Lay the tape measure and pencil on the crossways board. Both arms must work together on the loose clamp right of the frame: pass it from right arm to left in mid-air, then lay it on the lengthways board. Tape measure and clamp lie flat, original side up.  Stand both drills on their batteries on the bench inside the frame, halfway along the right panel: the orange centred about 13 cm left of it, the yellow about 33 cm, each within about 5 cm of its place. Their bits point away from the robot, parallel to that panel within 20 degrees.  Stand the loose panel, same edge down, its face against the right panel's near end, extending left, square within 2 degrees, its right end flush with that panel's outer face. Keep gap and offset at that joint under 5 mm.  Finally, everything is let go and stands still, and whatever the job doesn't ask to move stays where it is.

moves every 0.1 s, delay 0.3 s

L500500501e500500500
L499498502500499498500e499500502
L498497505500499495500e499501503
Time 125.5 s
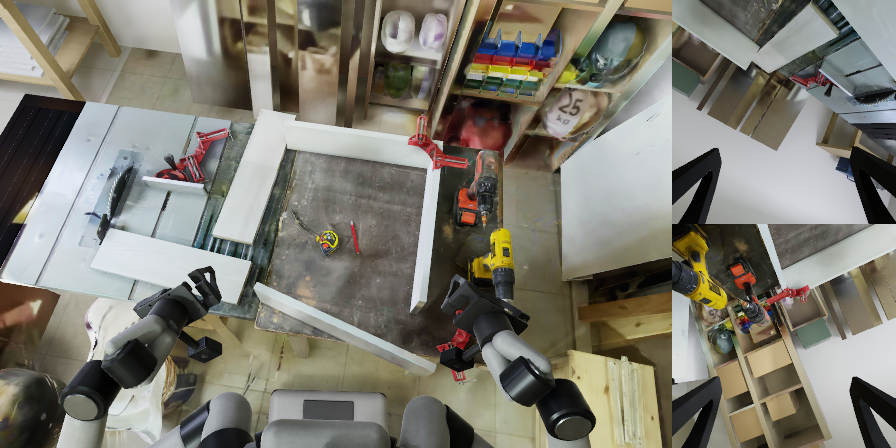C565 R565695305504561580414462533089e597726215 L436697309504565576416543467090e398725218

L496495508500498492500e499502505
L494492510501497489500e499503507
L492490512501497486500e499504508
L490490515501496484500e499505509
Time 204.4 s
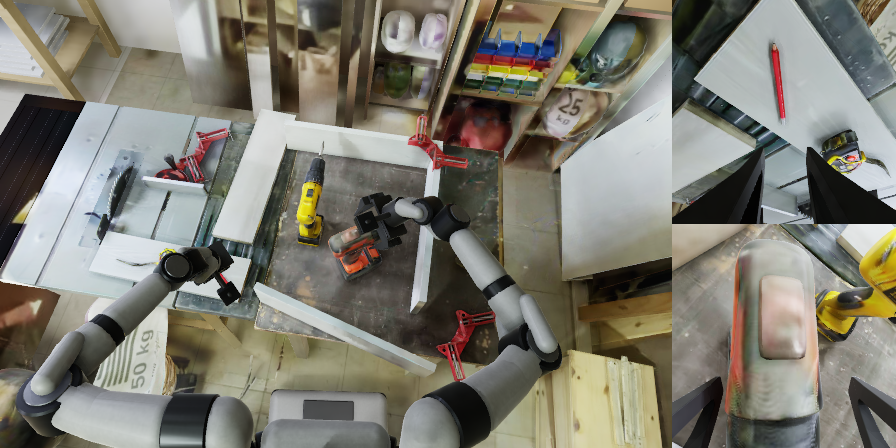C565 R519752359442581496460475588087e587702279 L423771341483596523420501440029e398682257

hold
R505477500
R509454501
R508442503502501498500
R508441506503502496500
R497464498502501490500
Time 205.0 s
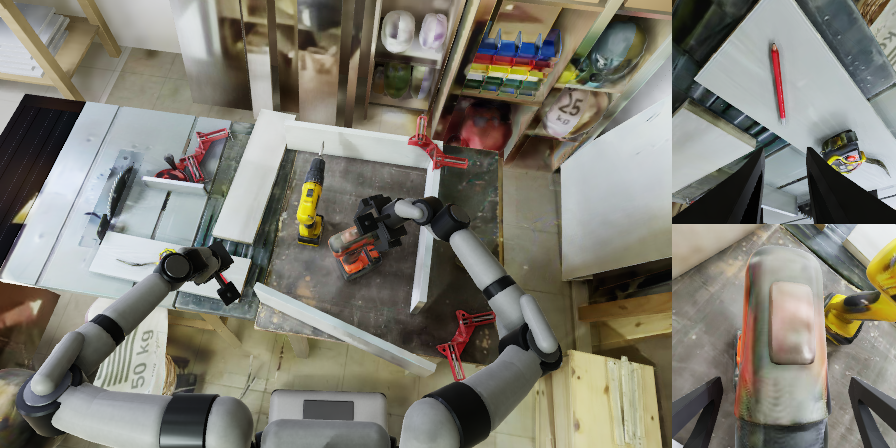C565 R520748357442581492458478588087e588699279 L423771341483596523420501440029e398682257

R489481496503501486500
R489492496503500489500
R490494498502500489500e490481504
R492497498502502487500e488478504
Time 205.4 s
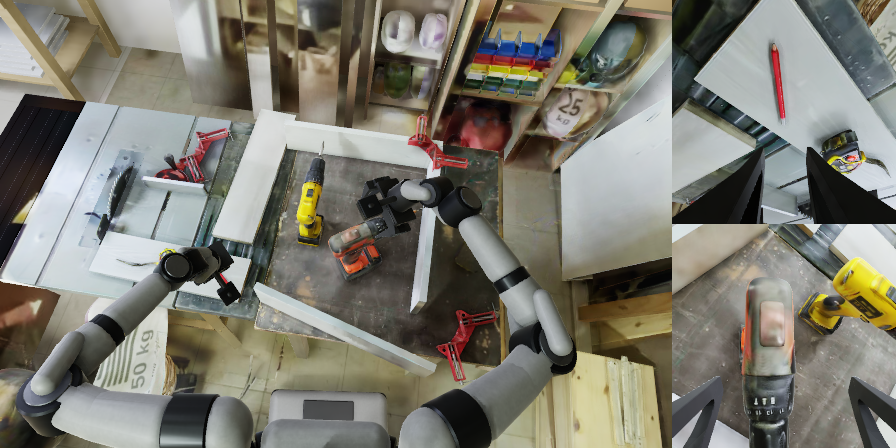C565 R520731357454589497457480588087e587689278 L423771341483596523420501440029e398682257

R490492500503501488500
R493490502505502486500
R493493499505502482500
R491495496505501481500
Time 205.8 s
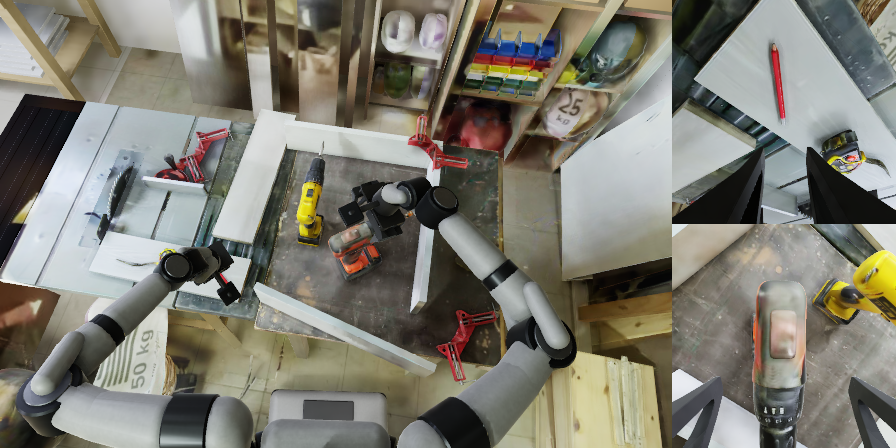C565 R518732356467594498456487589087e583683280 L423771341483596523420501440029e398682257

R491492498505501481500
R493492500505502481500e472471504
R493492500505502481500e468469503
R495490503505501489500
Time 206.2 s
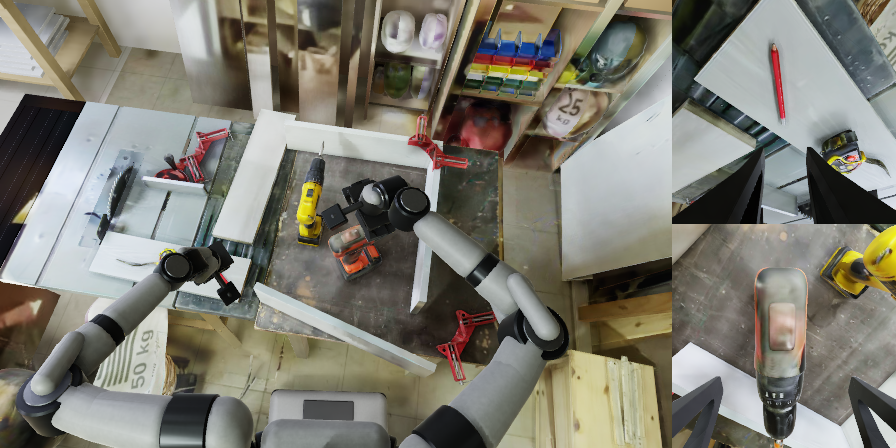C565 R517731355492600503457494590087e577676282 L423771341483596523420501440029e398682257

R495490504503500497500
R500496503
R502497503
R501497503
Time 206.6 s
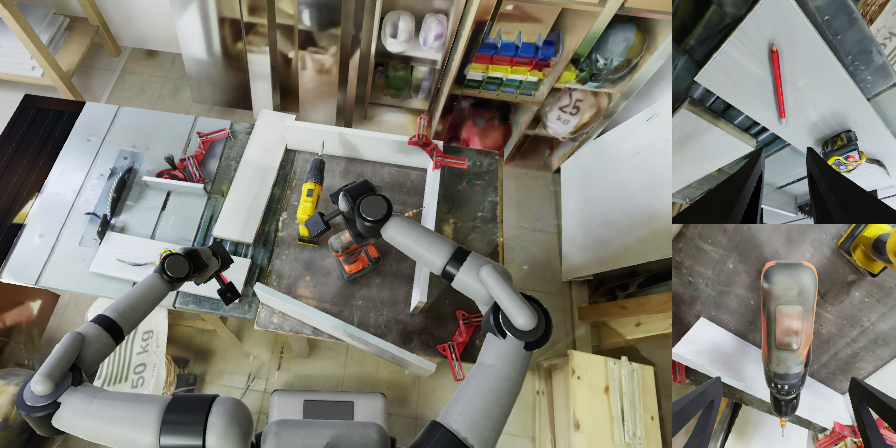C565 R513731353509599506456499590087e569670283 L423771341483596523420501440029e398682257

R501498503
R501497503
R500498502
hold
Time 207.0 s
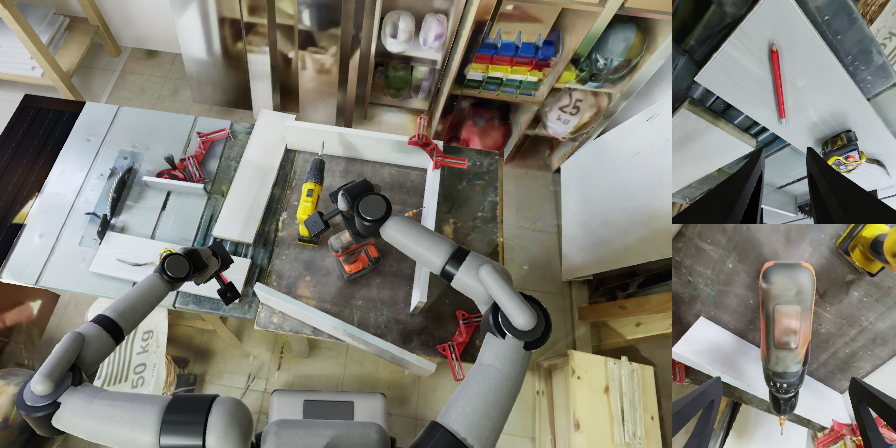C565 R514731354509599506456499590087e569669283 L423771341483596523420501440029e398682257

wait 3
R503515502501501496500
R505530504501502491500
R503538502499502490500
R498536500498501495500e483504508
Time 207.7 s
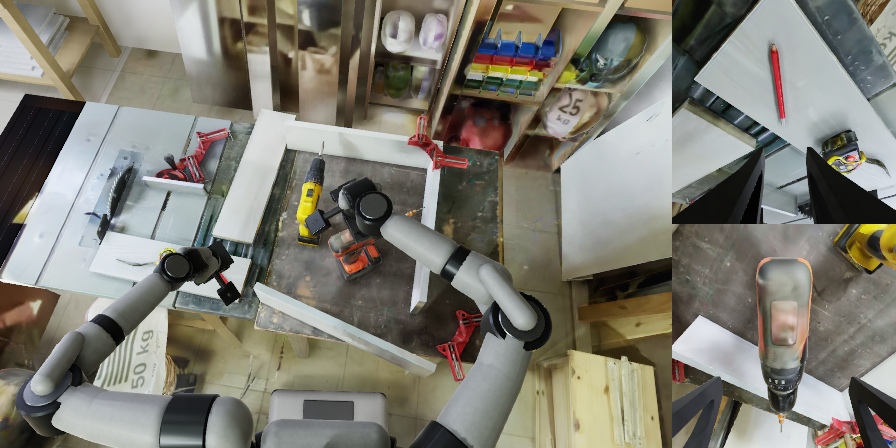C565 R515730355511599508458498591087e568670284 L423771341483596523420501440029e398682257

R498527500e488501504
R499520500
R497516500500499500500
R498516499
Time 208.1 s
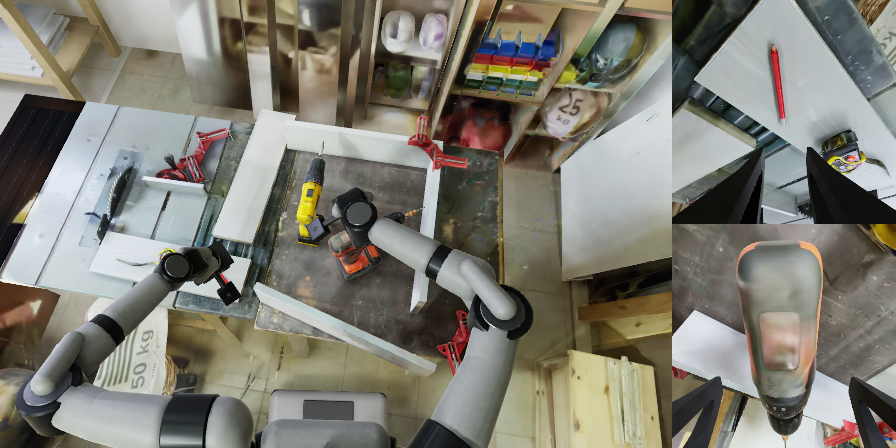C565 R518745356521598505461504592087e564672287 L423771341483596523420501440029e398682257

R499515499
R500511499
R500509500e496498500
R499509500e495498500
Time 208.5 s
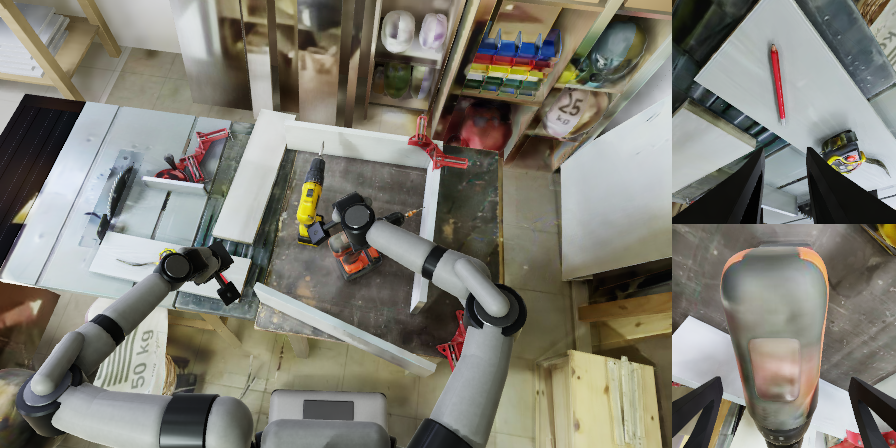C565 R517749356520598506461503592087e563673288 L423771341483596523420501440029e398682257

R498509499
R496508498
R497509498
R499508498500499500460
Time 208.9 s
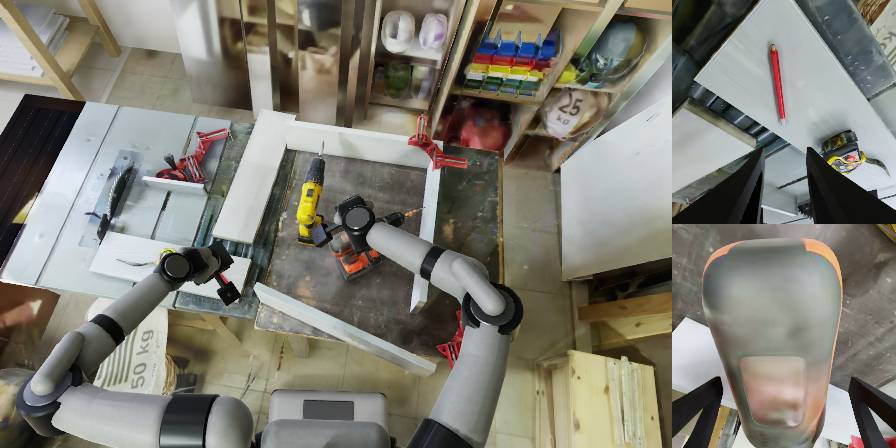C565 R518752357521598506462503592087e562674288 L423771341483596523420501440029e398682257

R498505498500499500460
R497503498500499500460
R497502498499499500460
R497502498499499500460
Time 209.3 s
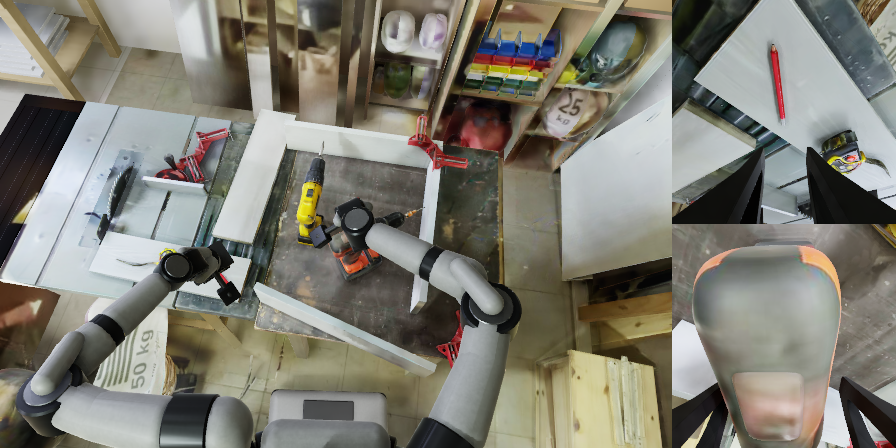C565 R518753357521598506461502592057e562674288 L423771341483596523420501440029e398682257

R497502498500499501460
R498502498
R498502499
R498502499
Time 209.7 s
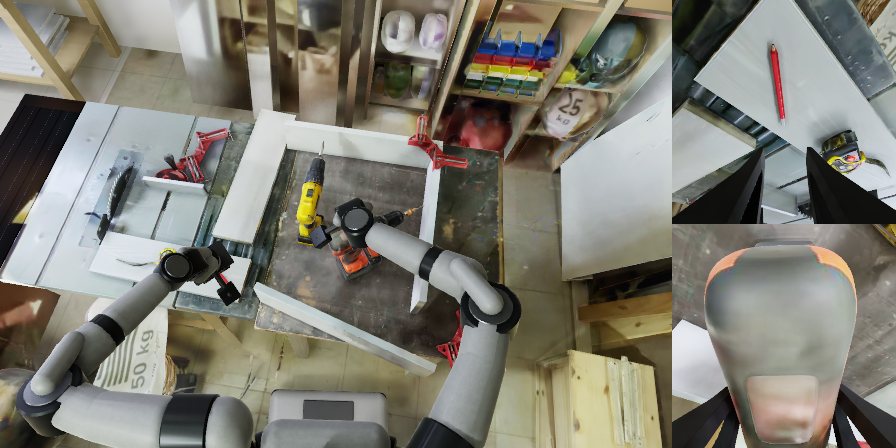C565 R518753357521598506461502592057e562674288 L423771341483596523420501440029e398682257

R498502499
R498502499
R498502499
R498502499
R498502499
R500482501500498500490
R501462504
R503466508499490500490
R505471521502483501490
R509479529504481500490
R514485526502483500490e500496499
R512488522501483500490e499497499
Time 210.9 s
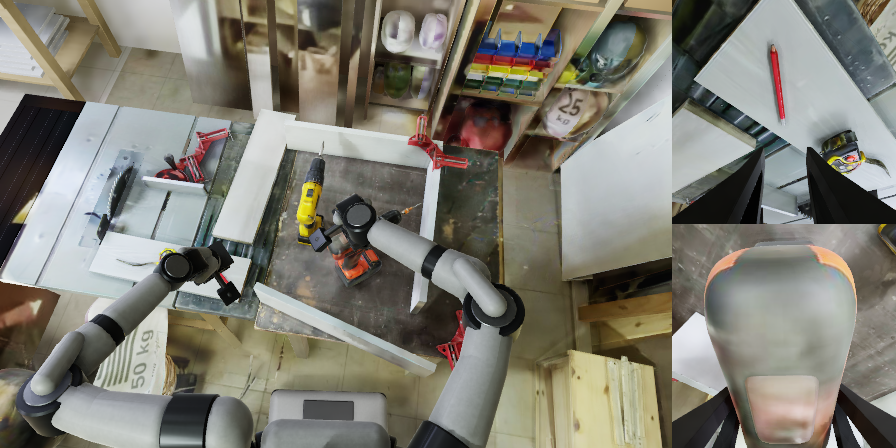C565 R517749356520598504446508584057e562672287 L423771341483596523420501440029e398682257

R509486522502482501490
R508484523503480501490
R508485523504481502490
R511486523504481502490
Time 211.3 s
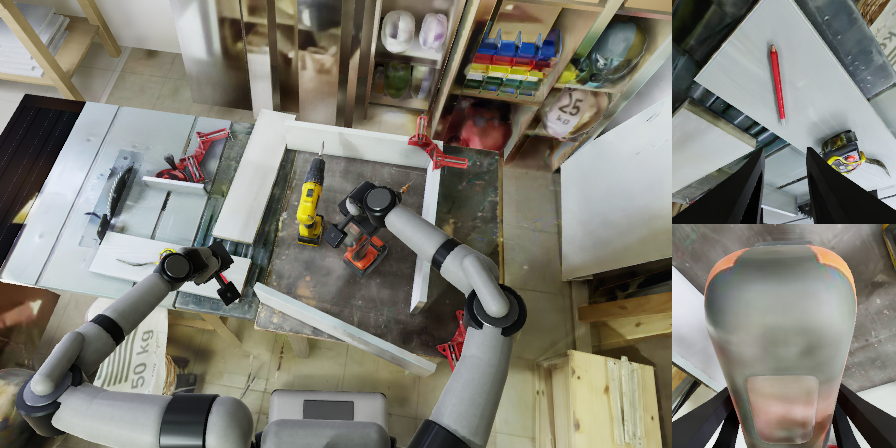C565 R523749363520598507427510568057e563673288 L423771341483596523420501440029e398682257

R512487522504481502490
R512487522504481503490
R512487522504481503490
R509489520504484503490
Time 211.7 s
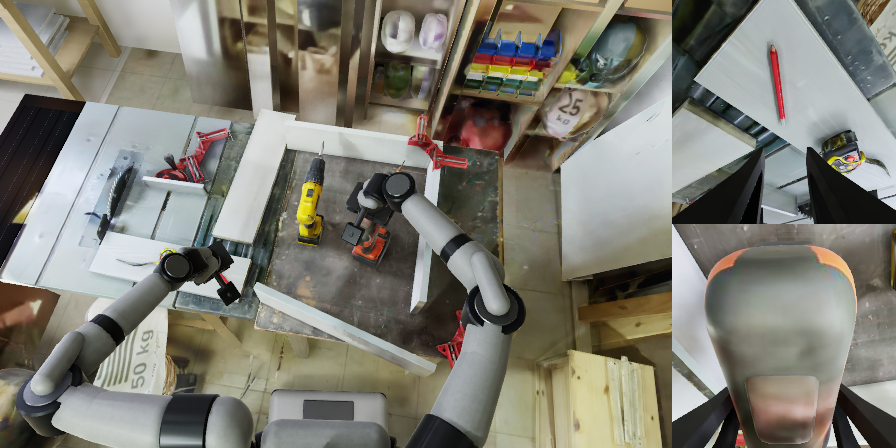C565 R528748370515598513411507544057e563677289 L423771341483596523420501440029e398682257

R507493516504487502490
R500498510503492502490
R496499507502497502490
R495496506
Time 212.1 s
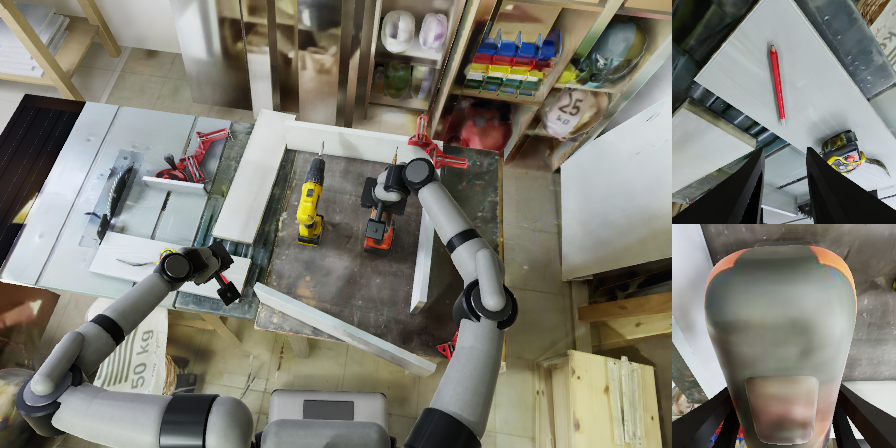C565 R534750376509598519402505521057e562681292 L423771341483596523420501440029e398682257

R495491507503500502490
R496491506503500502490
R497493506503501501490
R498494505
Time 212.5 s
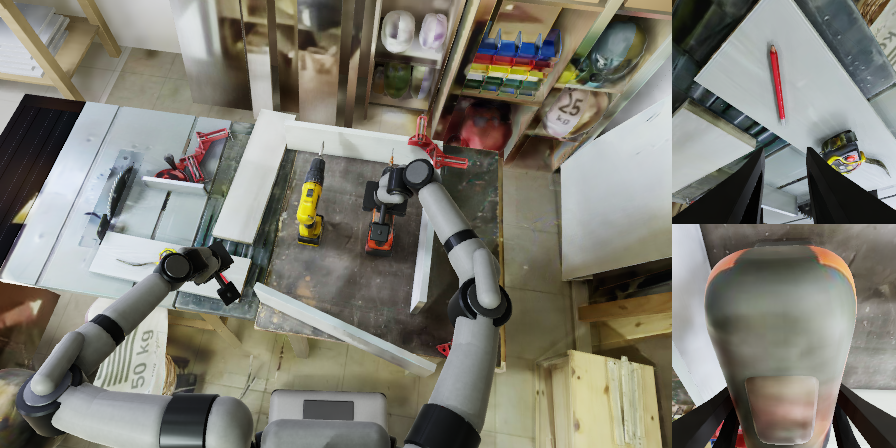C565 R533753376508598518402505519057e561683293 L423771341483596523420501440029e398682257

R498496504
R498498503
R498499503
R499501502
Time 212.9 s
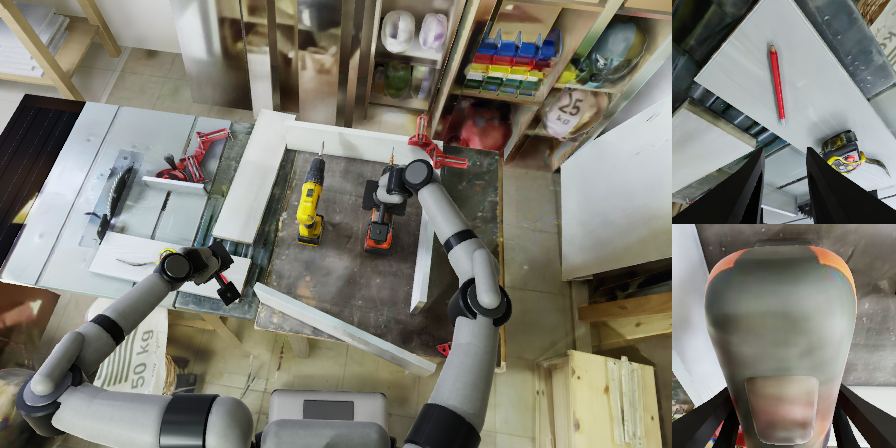C565 R533753377508598519402504520057e561683293 L423771341483596523420501440029e398682257

R499500502
hold
hold
hold
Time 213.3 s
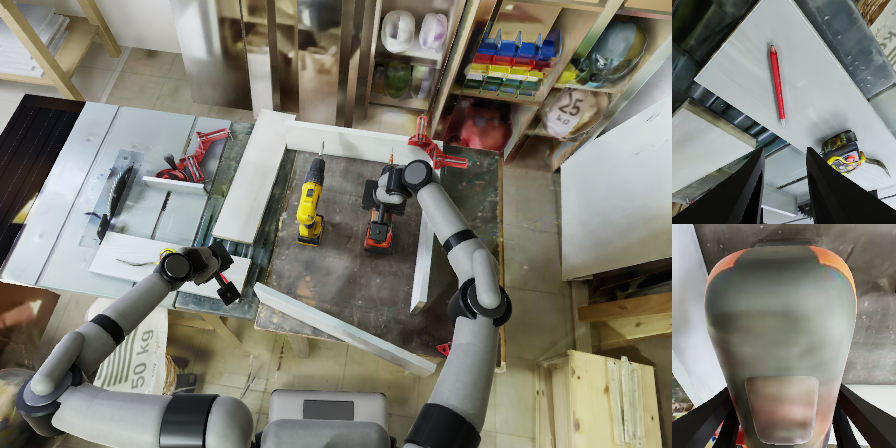C565 R533753377508598520402504520057e561683293 L423771341483596523420501440029e398682257

hold
R500499501500500501532
R500499501500500501532
R500499500500500500529
R501501499500499500509
R502501499
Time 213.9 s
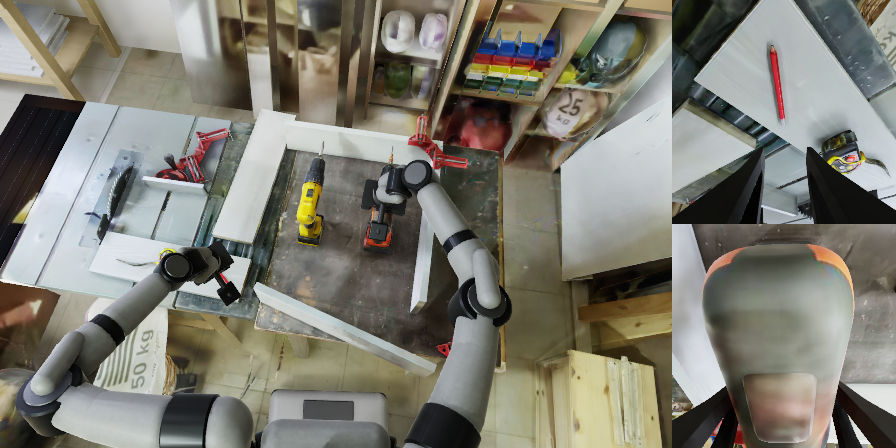C565 R532753378507598521402503520083e561683293 L423771341483596523420501440029e398682257

hold
hold
hold
hold
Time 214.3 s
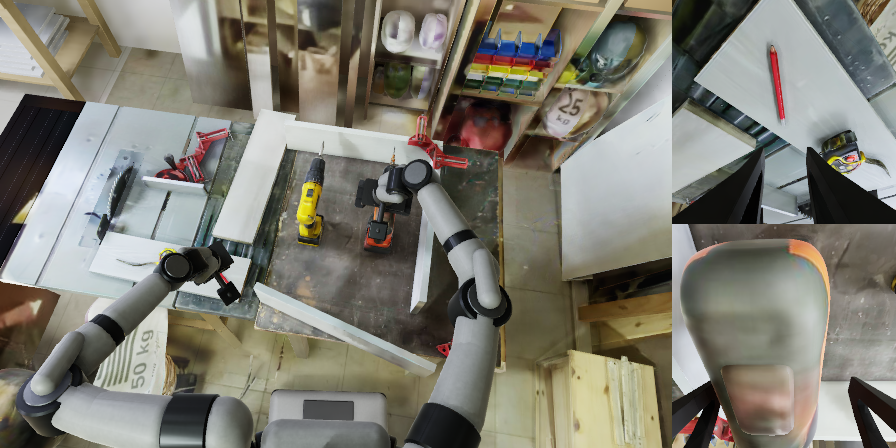C565 R532753378507597521402502520087e561682293 L423771341483596523420501440029e398682257

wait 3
R499478498
R498456496
R503443495501502500500
R508445495501504500500
R523469489500507502494
R533488486499510503494
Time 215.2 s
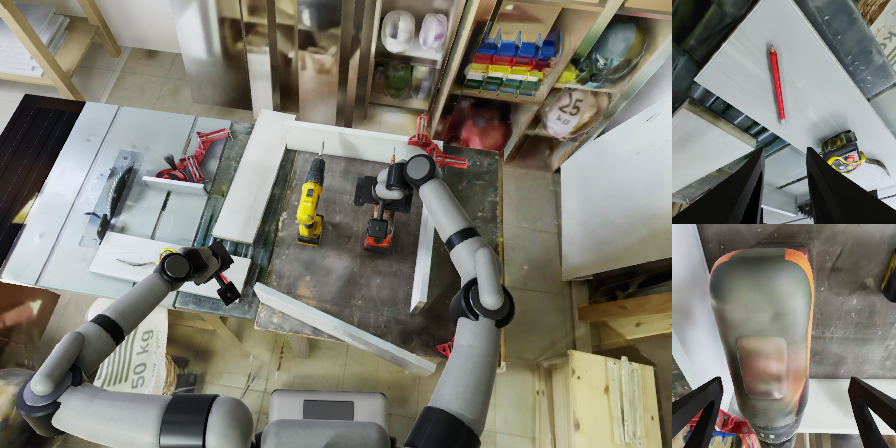C565 R531741376506598521402502519087e562678291 L423771341483596523420501440029e398682257

R538499486499512503500
R537499487499512503495
R533496486500511504495
R536497485500512504500
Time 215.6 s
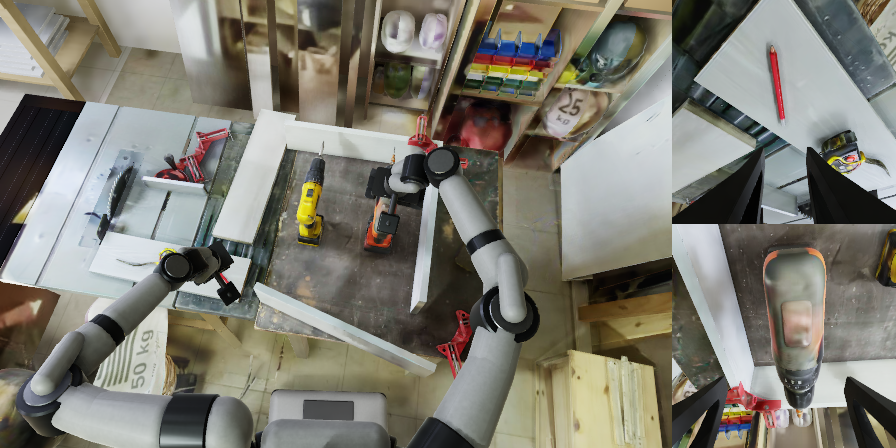C565 R541734371506598519404500529081e568671284 L423771341483596523420501440029e398682257

R538500485499513504494
R537500485499513504494
R534500484499513504500
R533502483499513504500
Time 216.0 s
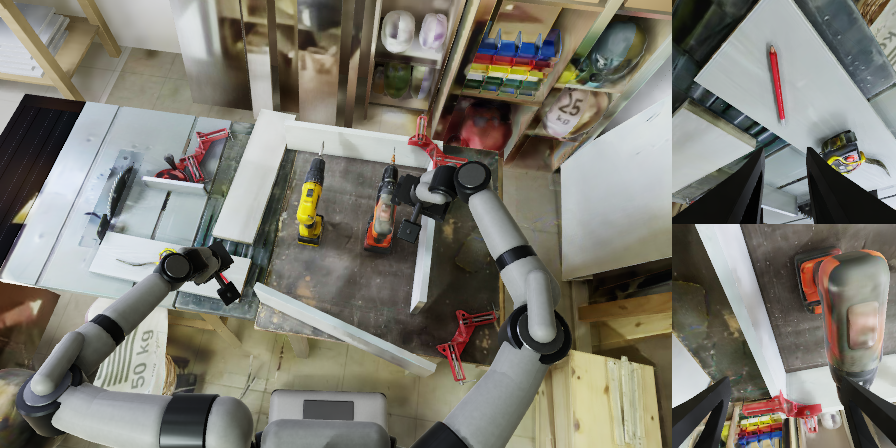C565 R553734364503598517410496542074e577669277 L423771341483596523420501440029e398682257

R534504483500513504500
R531506483499512504500
R529508482499513504493
R528511481499514504493
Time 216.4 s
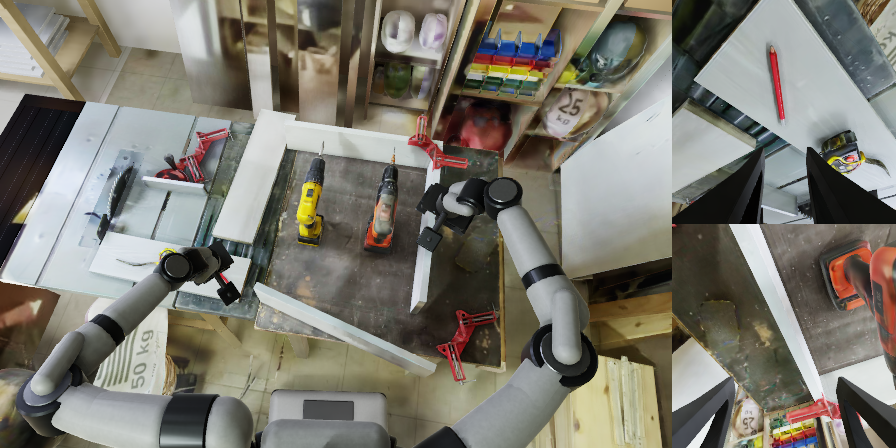C565 R566736358501599515418492556070e583667269 L423771341483596523420501440029e398682257

R525511481498512503500
R525513481498513503500
R522516480498513503500
R521518479498512503500
